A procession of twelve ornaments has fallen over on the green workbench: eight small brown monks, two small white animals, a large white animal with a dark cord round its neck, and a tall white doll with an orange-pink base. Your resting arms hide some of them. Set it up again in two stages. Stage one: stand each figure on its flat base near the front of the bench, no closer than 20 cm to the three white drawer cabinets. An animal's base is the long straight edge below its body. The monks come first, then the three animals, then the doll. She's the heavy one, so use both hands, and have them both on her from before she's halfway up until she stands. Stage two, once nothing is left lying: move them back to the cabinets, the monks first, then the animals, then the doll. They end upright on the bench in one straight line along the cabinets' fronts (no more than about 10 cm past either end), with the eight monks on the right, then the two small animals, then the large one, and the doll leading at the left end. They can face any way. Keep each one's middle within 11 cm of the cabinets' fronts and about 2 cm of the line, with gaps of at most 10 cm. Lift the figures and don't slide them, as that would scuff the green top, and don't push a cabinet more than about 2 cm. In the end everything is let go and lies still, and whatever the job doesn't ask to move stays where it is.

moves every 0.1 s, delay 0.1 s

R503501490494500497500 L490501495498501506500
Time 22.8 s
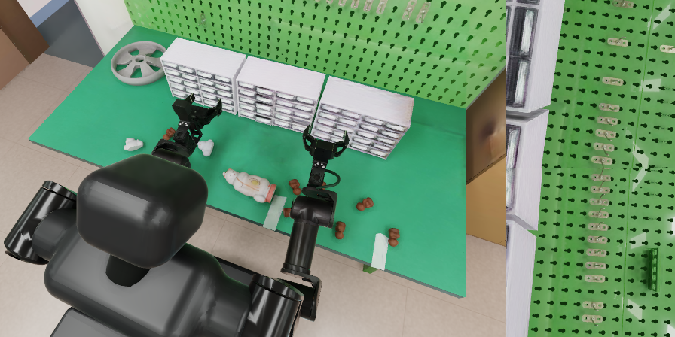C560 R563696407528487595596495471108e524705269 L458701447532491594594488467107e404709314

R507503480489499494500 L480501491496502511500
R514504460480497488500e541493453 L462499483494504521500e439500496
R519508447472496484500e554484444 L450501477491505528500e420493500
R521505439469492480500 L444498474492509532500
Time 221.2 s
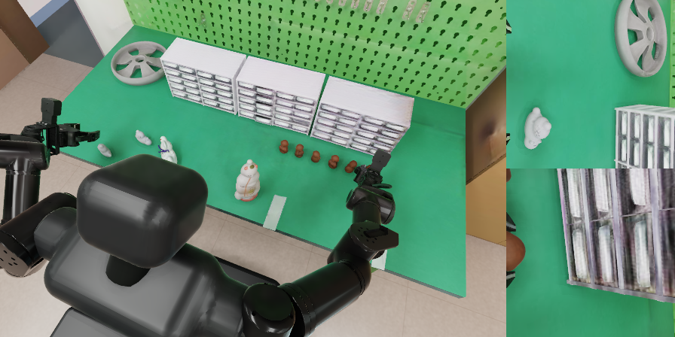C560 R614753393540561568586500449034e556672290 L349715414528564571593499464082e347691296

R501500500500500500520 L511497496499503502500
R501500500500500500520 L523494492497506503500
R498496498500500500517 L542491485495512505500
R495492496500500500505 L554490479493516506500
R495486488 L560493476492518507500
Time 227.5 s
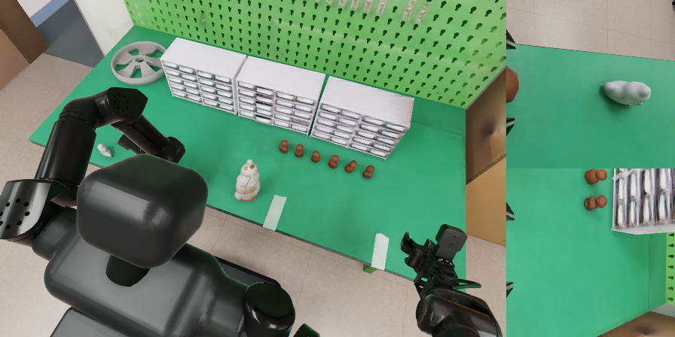C560 R619714313527565571593500464053e568625214 L381753398436572526539500592047e403639370

L499501500500500500460
L499501500500500500467
L500501499500500500467
L500501499500500500467
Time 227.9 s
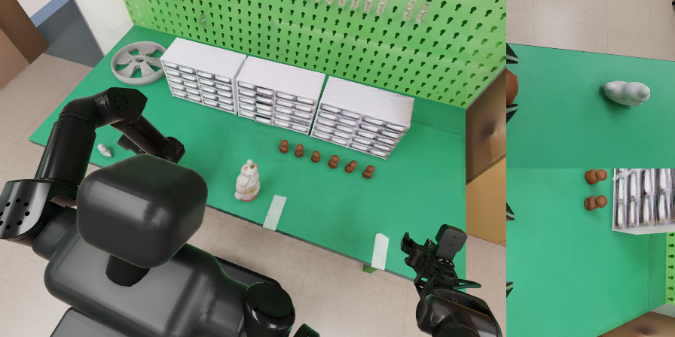C560 R619714313527565571593500464053e568625214 L381753398436572527539500592035e403639370

L500494499
L500487499
L500482501
L499481502
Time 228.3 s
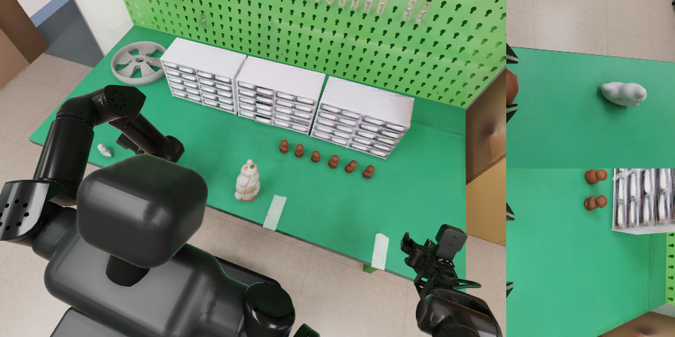C560 R619714313527565571593500464053e568625214 L381749398436572527539500592035e402636370

L499488501
L499494501
L499498500
hold
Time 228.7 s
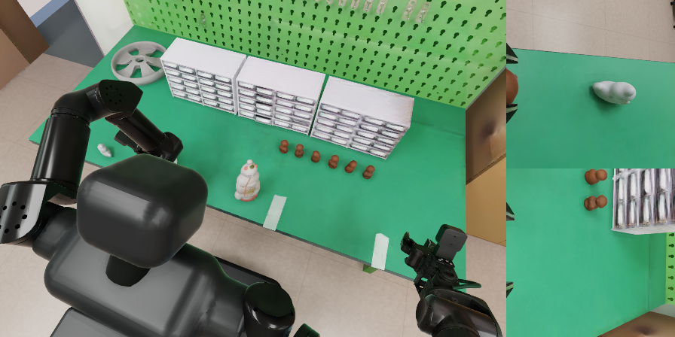C560 R619714313527565571593500464053e568625214 L381746398436572527539500592035e401633370

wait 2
L507491502505495496490
L515484503509491492490
L530475508515485485490
L537469510519480481490
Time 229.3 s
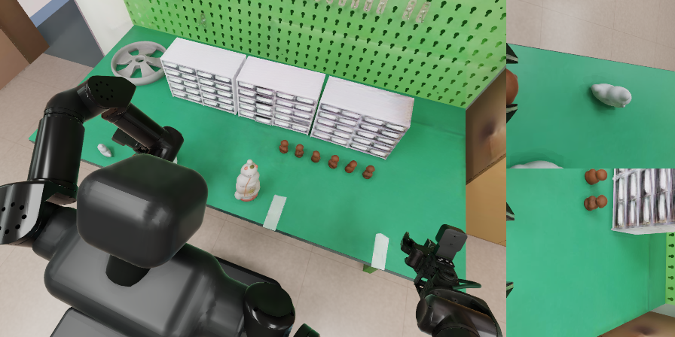C560 R619714313527565571593500464053e568625214 L386740398440575528525485596035e396631370

L541470513520478480490e484484497
L539474512519478480490e494477497
L538472517520477480490
L537473517519475479490
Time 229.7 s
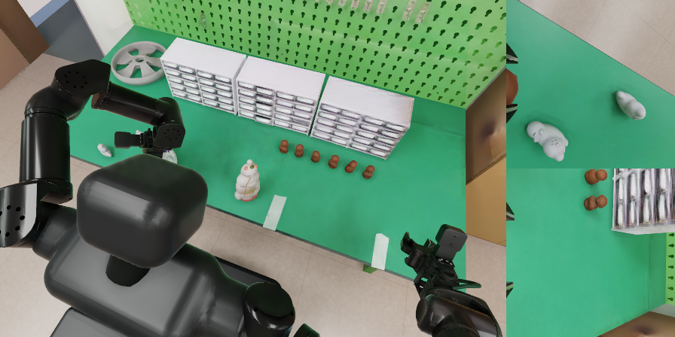C560 R619714313527565571593500464053e568625214 L402729402453582532485457589035e388626369

L538476516517474478490
L538477515516473477490
L538479514515472477490
L538482511513473477490
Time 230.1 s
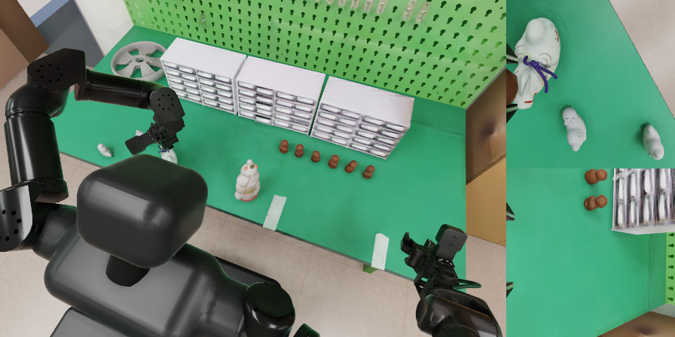C560 R619714313527565571593500464053e568625214 L417721407468588535438452562035e381622367

L539485510512473476490
L539487510510472476490
L538491508508472476490
L538494508507472476490
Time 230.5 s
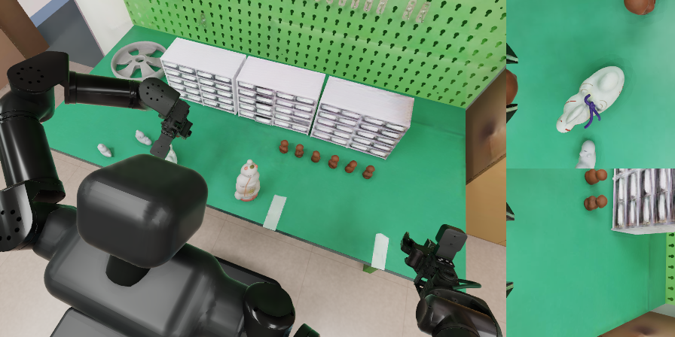C560 R619714313527565571593500464053e568625214 L434715412484590540406474521035e374624366

L538498507504472476490
L539499507503472475490e500525502
L539502507502472475490e504528503
L539506504500472475490
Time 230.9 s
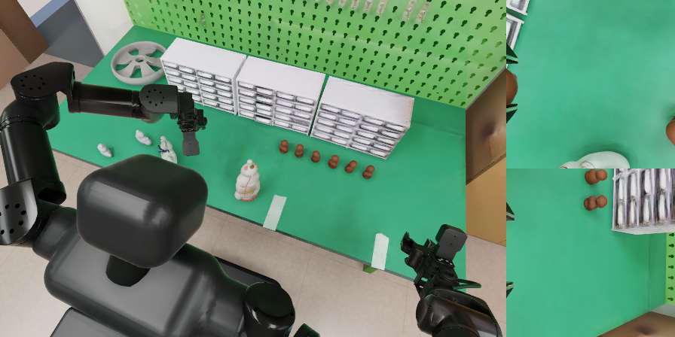C560 R619714313527565571593500464053e568625214 L449714416500591542403510478035e375633366

L541508505498472475490
L542510504497473475490
L541512506496473475490
L541514505494473475490
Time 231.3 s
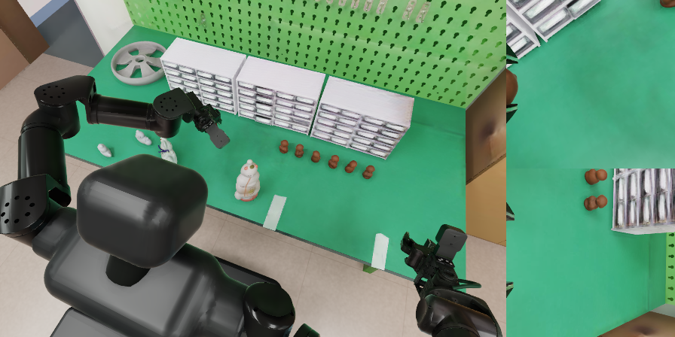C560 R619714313527565571593500464053e568625214 L466717420516589543430541441035e382645368

L541516506492472474490
L542519506491473474490
L541522506489473475490
L540524505488473475490
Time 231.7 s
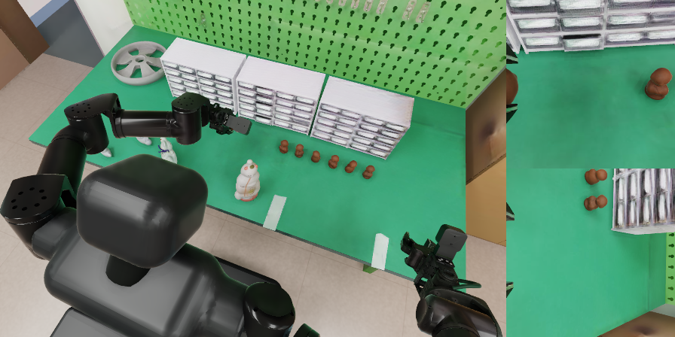C560 R619714313527565571593500464053e568625214 L482723424532585543477551417035e393661365

L540526506486474474490
L540529505484474474490
L538533506482474474490
L539536505481475474490
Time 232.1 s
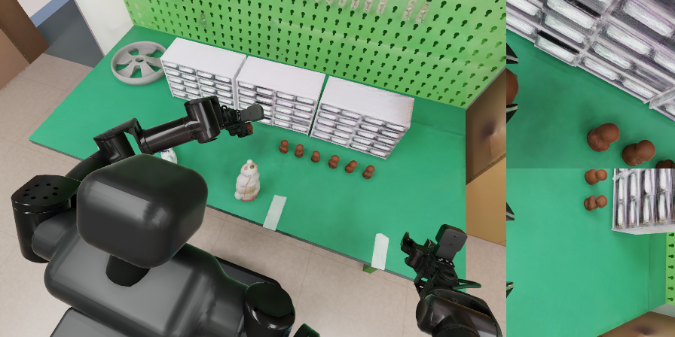C560 R619714313527565571593500464053e568625214 L499733428547578542527532409034e409676357

L534540505482477477490
L531542503483480480490
L518536501489488488490
L507529499494495495490
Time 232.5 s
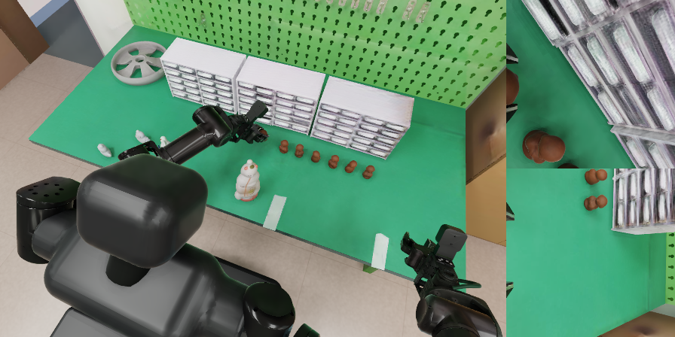C560 R619714313527565571593500464053e568625214 L511748430557572540555503417034e423681350

L503516500498498498490
L502508499
L502502499e501495504
L502500499e500495504
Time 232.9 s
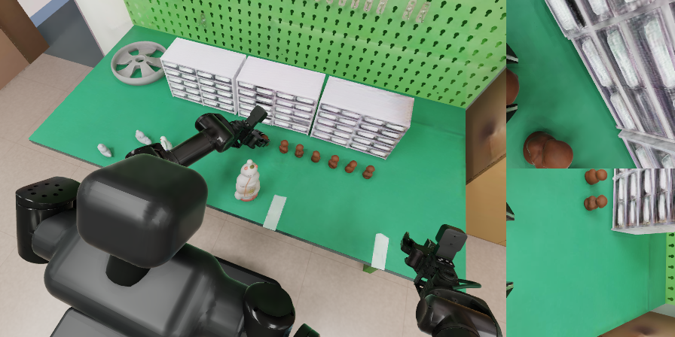C560 R619714313527565571593500464053e568625214 L512752430558571539557498418034e427680349

L498500502
hold
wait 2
L499500501500500500521
L499500501500500500521
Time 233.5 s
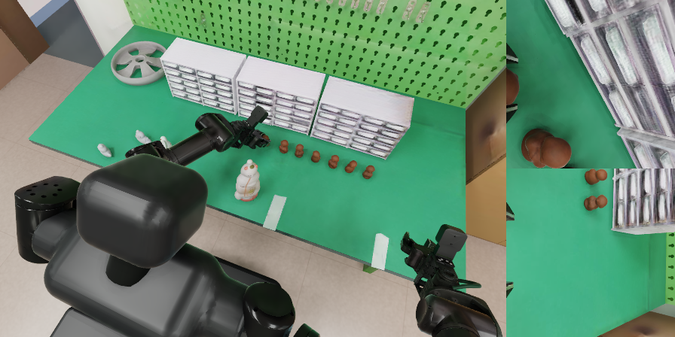C560 R619714313527565571593500464053e568625214 L512752430558572540557500418036e427679350

L500500500500500500518
L500500500500500500506
hold
hold
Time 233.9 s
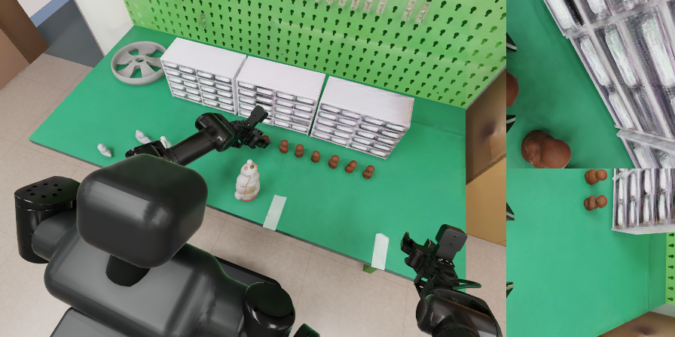C560 R619714313527565571593500464053e568625214 L512752430558571540557500418054e426679350

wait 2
L498496498
L495492496
L490484493
L486478490
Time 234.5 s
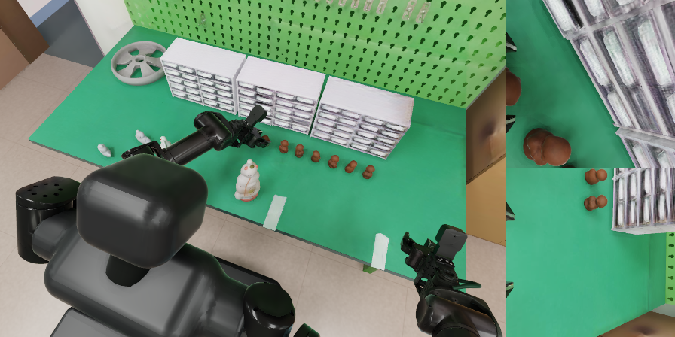C560 R619714313527565571593500464053e568625214 L509749429557572540557500418054e420683350

L475479482500497499500
L464483473501493499500e447525489
L454490464501491499500e442530477
L448494461501490500500
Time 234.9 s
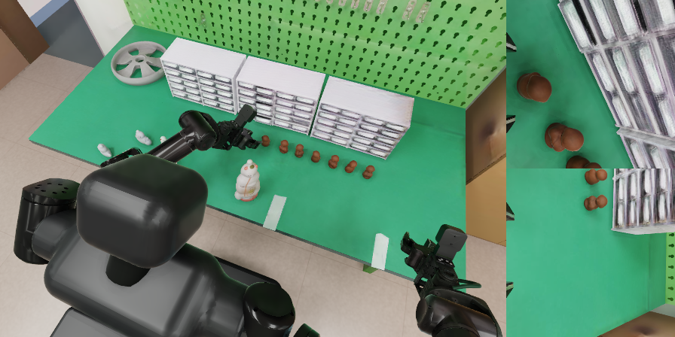C560 R619714313527565571593500464053e568625214 L496741420553571546564502423054e402692344

L447497457501489499500
L446498457501489498500
L446500456501489498500
L445501457501489499500
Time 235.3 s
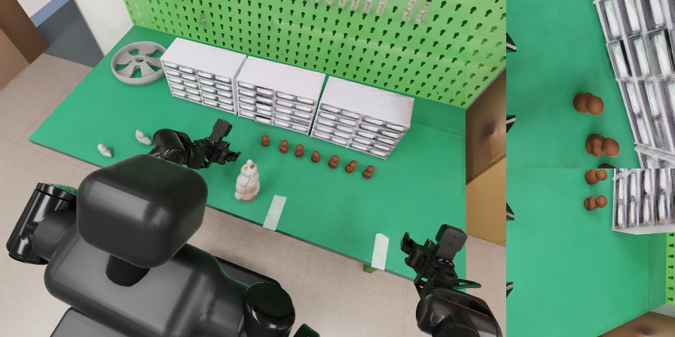C560 R619714313527565571593500464053e568625214 L474738403546568557576502435054e383701327

L446504456501489498500
L445505456501489498500
L444508454501489499500
L444508455501489498500
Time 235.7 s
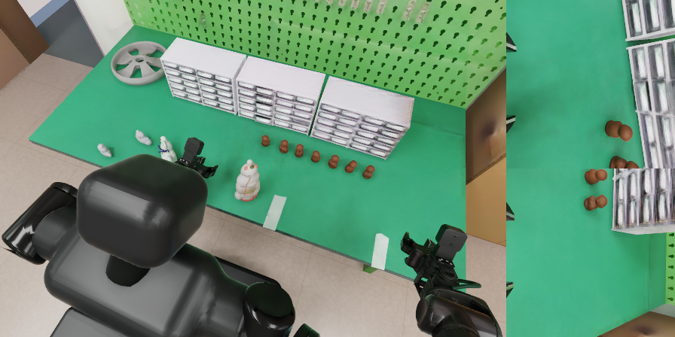C560 R619714313527565571593500464053e568625214 L453738387539564566586501449054e365702304

L446511456501489498500
L448513459501490499500
L466515472499494500500
L482515486499497500500e494491479
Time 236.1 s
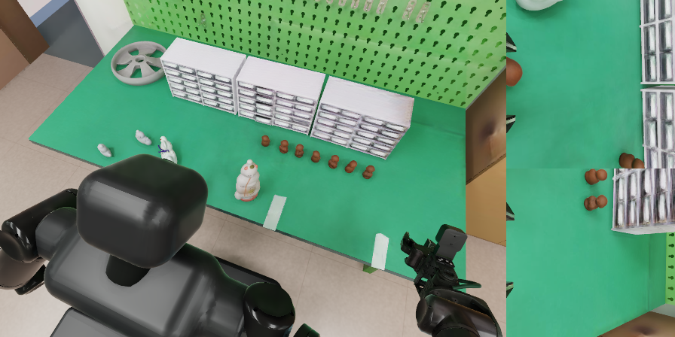C560 R619714313527565571593500464053e568625214 L434742373531562572592500460054e352694284

L493507497e501498490
L497504498
hold
hold
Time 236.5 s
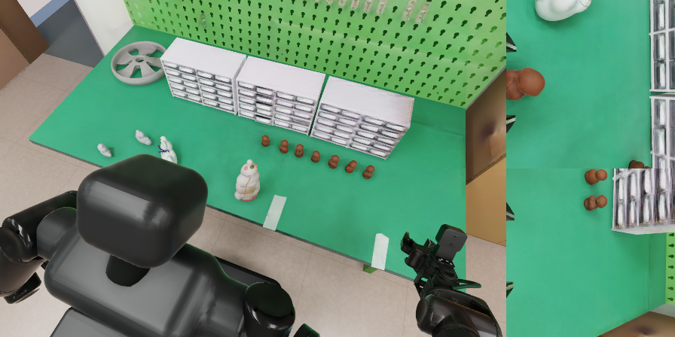C560 R619714313527565571593500464053e568625214 L433743373530561573592500461054e351693281

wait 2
L503507506
L505513512499499500500
L508518519
L511520523
L509515519
